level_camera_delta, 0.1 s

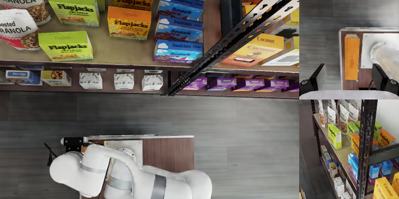R -165 939 -104, -1 100 0, 100 1 2, 88. Camera 850, 12 98 14, 99 -12 0

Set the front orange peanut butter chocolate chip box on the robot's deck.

R500498501500500500499
